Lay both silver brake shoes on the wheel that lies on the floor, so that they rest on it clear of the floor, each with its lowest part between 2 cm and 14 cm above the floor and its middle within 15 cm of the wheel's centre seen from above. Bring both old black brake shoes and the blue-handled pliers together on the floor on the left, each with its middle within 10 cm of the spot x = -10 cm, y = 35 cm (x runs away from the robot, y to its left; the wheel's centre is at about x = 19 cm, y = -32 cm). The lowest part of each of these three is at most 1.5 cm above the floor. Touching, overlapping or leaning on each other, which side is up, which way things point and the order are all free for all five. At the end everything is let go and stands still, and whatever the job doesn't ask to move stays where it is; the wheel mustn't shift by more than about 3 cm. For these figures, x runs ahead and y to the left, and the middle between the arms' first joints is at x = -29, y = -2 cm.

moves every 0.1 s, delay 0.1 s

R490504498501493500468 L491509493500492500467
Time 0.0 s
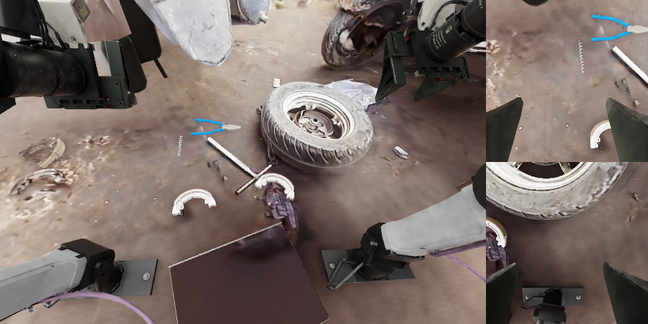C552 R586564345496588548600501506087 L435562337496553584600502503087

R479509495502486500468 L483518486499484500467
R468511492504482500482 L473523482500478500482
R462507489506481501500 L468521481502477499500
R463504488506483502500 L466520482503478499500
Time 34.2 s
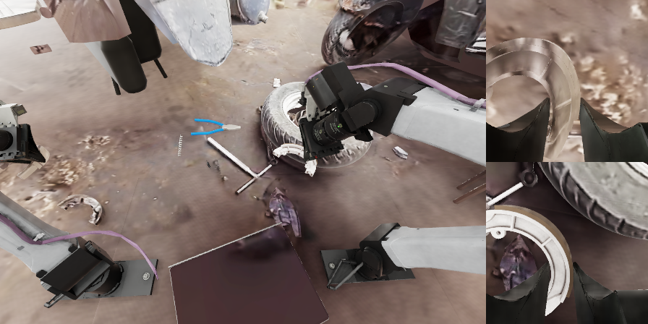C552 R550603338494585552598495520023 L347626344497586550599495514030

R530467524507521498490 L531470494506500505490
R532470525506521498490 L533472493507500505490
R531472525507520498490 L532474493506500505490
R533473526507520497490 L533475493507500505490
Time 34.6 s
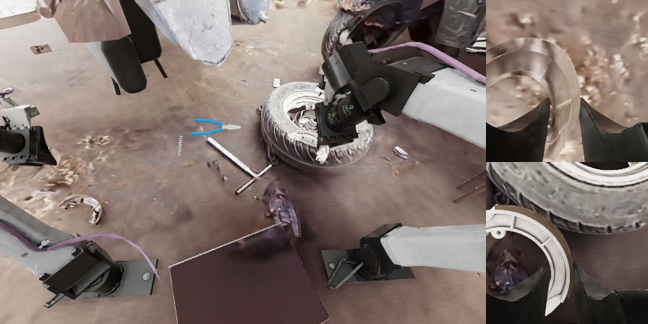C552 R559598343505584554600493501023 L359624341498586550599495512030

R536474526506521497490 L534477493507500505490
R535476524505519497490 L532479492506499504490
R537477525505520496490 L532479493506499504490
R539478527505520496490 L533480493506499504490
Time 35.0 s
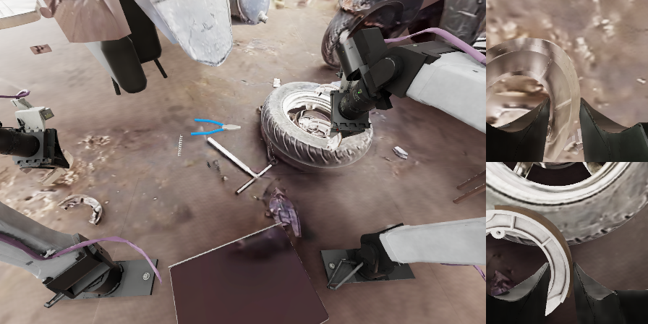C552 R570595350517584552598491482023 L372622337499586551600496509030

R537479526506519496490 L531482493506499504490
R538482525505519495490 L531483493506499504490
R540483527505520495490 L533485492506499504490
R539483526505519495490 L531486493506499503490
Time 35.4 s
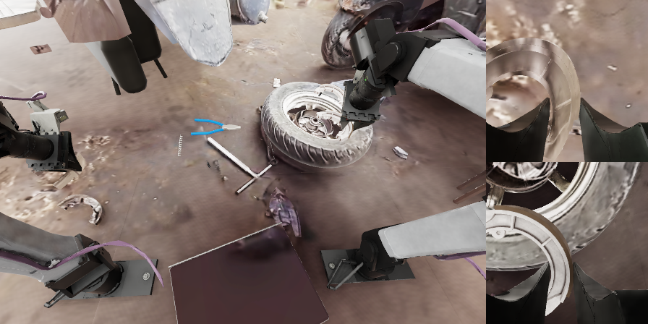C552 R579594357526583548594489467023 L383621334499586551600497506030

R540486526505520495490 L531487493506498503490
R541487527505520495490 L532489492506498503490
R540488527505520495490 L531490492506498503490
R540492528504520494490 L531491493506498502490
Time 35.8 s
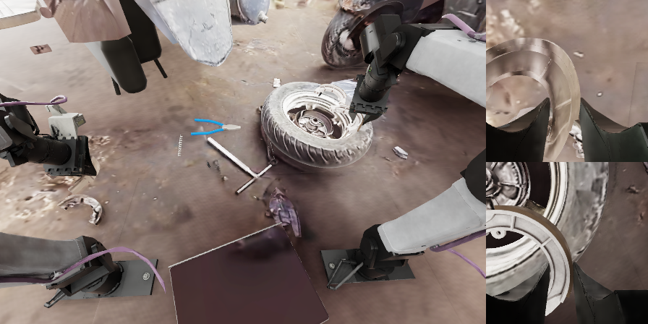C552 R591596365537583541586486450023 L397621330500586551600498503030

R540494529504521494490 L532493493506498502490
R539495527504520494490 L530494493506498502490
R536502524504521494490 L529500494506497502490
R532506522504521494490 L526504496506497502490
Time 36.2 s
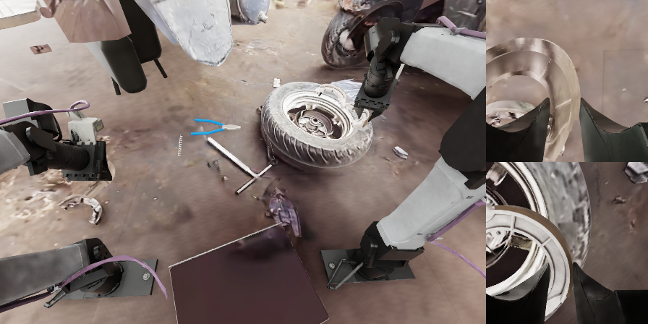C552 R600602372545583532576483437023 L408623327501586552600500499030

R528507520505520493490 L523507496505497501490
R523500517505516494490 L513502498505496501490
R518497514506511494490 L504503502506495501490
R515495513507508494490 L498505505507495501490
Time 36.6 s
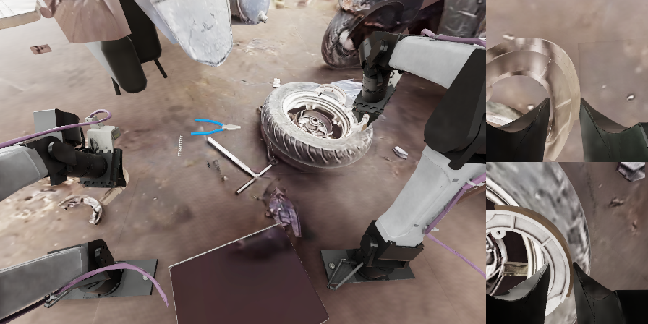C552 R603607375550582527568482429023 L413627326501585552600500499030

R514498511506506494490 L497507504506496501490
R513503506503505495490 L498507504505497500490
R512507501501505495490 L498506504504498500490
R512507499500505495490 L499504503503498500490
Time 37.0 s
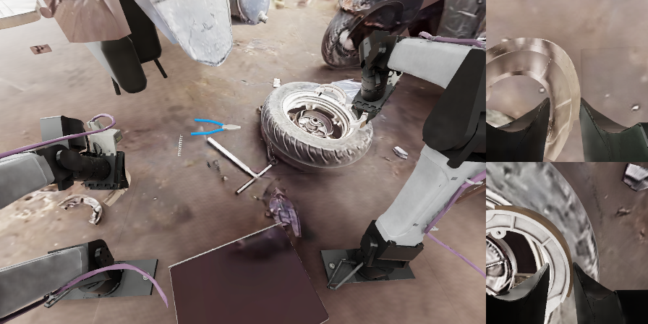C552 R604609378550581530567485428023 L413631327500585553600500500030

R512505500500505495490 L499504503504498500490
R512504501500505495490 L498503504505498500490
R512505501501505495490 L498504503504498500490
R512504500501505495490 L499502503504498500490
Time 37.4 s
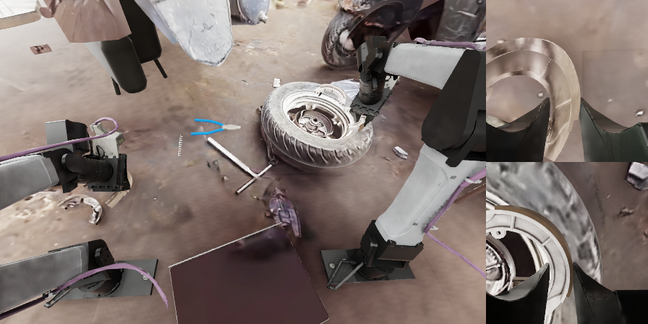C552 R604611378551581530567485428023 L413633327500585553600500500030

R511502499500505496490 L499499503504498500490
R511499499500505496490 L498497503504498500490
R511497500501505495490 L498496503504498500490
R511497500501504495490 L498495504505498500490
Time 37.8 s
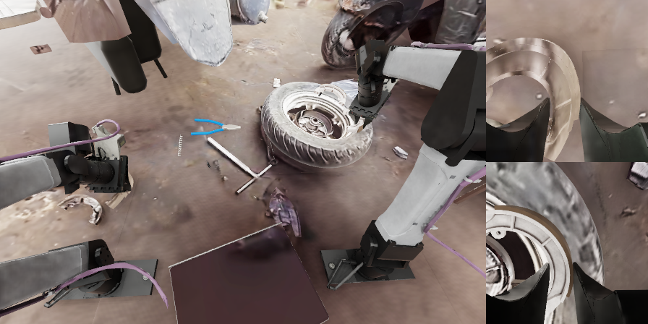C552 R604613378551581529567484427023 L413635327500585552600500500030

R511497500501504495490 L498495504505498500490
R510497500500504496490 L499495503504498500490
R507498500500503497490 L500495502503499500490
R504498501 L500496502
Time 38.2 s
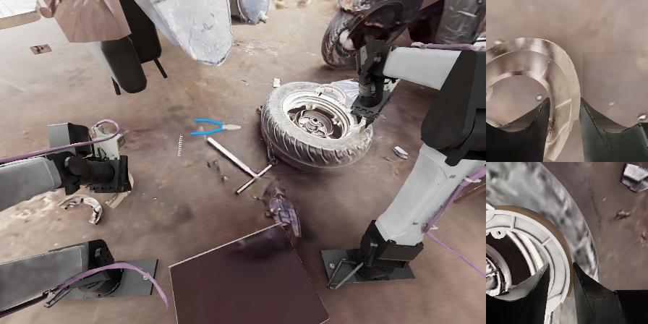C552 R606612378554579528564483425023 L413634328499584555600500501030

R502497501 L500498501
R502497501
R501497501
R501497501
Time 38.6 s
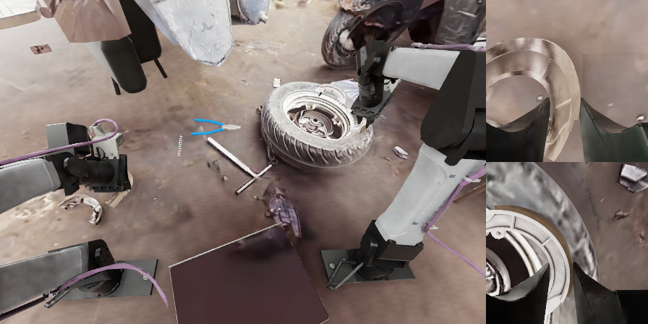C552 R607612378555579528563482425023 L413633328499583555600500501030

R501497501
R500498501
R500498502
R500498501
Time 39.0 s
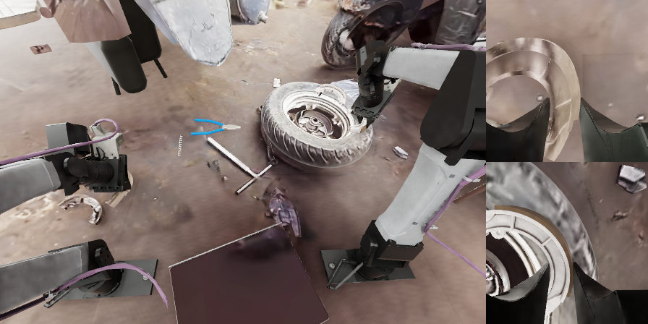C552 R607612378556578527563482425023 L413633328499583555600500501030

R499498501
R499498501
R499498501
R499498501
hold
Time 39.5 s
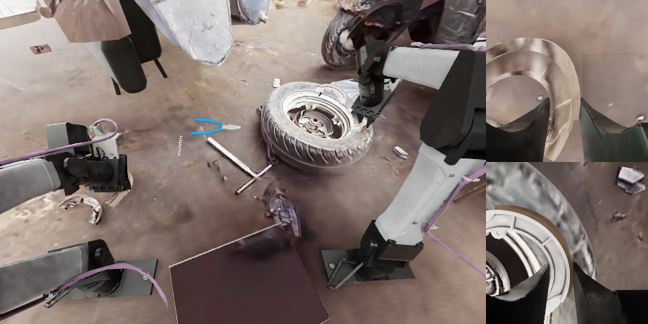C552 R607612378556578527563482424023 L413633328499583555600500501030

hold
R498499500500499501528 L500500500500500500522
R499500500500499501528 L500500500500500500522
R499500500501500501523 L500500500500500500519
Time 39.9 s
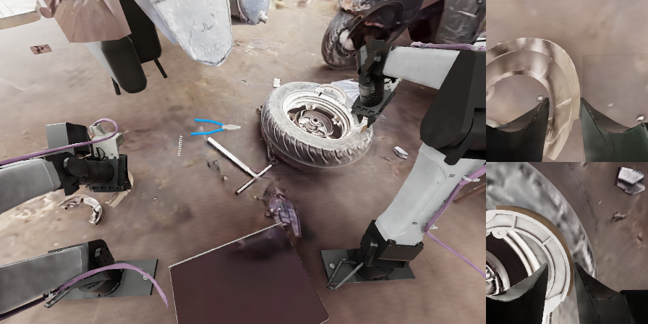C552 R607611378556578528563482425050 L413633328499583556600500501050

R498501499
R498501499
R498502499
R498501499
R496480500 L500481502
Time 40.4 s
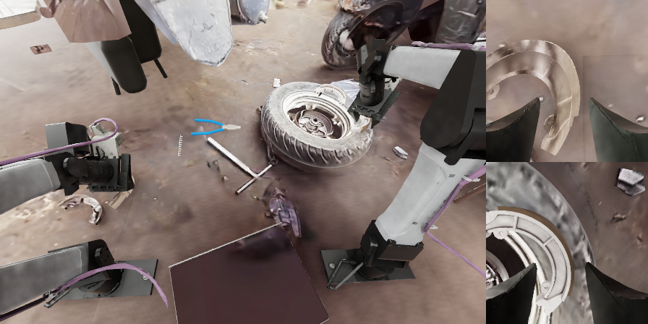C552 R607612378556578528563482425050 L413633328499583556600500501051

R494459502 L499461504
R495457505 L501452516505507501500
R495469507505500500500 L504453527511515502500
R495487496 L514471525509522500500
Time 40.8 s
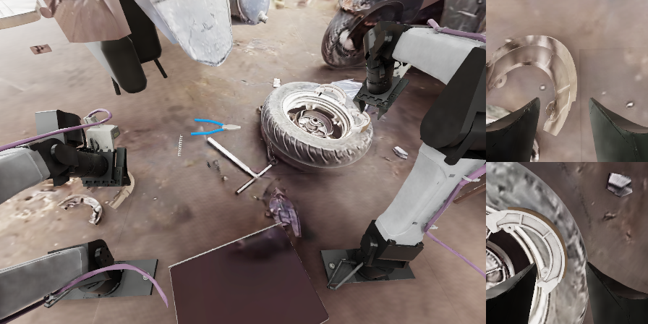C552 R607601378555579527563482425050 L413623329501583555600500498051

R494489493 L522481524507526499500
R494487492 L529488529506529499500
R494484490 L533491532506530498500
R494485489 L535493535507529498500
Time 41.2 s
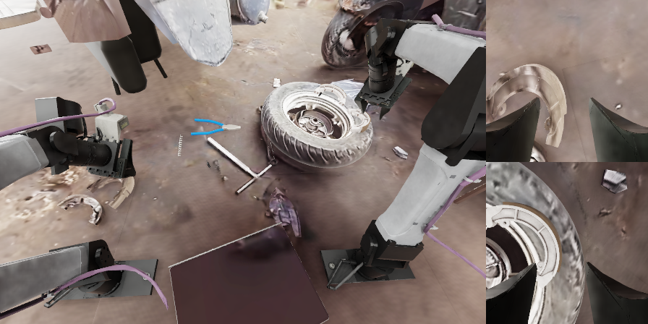C552 R607599376555579527563481425050 L420621335517581556596499473051

R494489487 L536493536507528498500
R494495489 L527493527506521498500
R493498488 L527494527505520498500
R493499487 L530494531505521498500
